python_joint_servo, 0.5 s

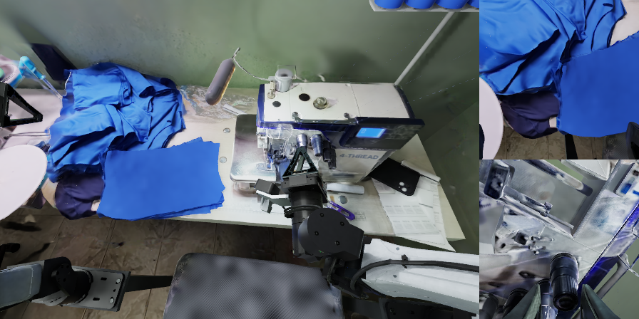R joints 69 104 42 61 69 -118, 286 -97 201, 100 0 0, 0 48 88, 29. L joints 14 77 98 -85 5 12, 268 451 318, 45 2 -89, 2 -100 -2, 98. Camera 56 6 575, 50 7 -86, 9 -100 -3
right.servo_j([1.196, 1.807, 0.730, 1.071, 1.198, -2.060])
right.gripper.move(0.029)
left.servo_j([0.242, 1.336, 1.707, -1.484, 0.089, 0.209])
left.gripper.move(0.098)

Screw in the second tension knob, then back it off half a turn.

right.servo_j([1.206, 1.663, 0.564, 1.095, 1.159, -1.893])
right.gripper.move(0.028)
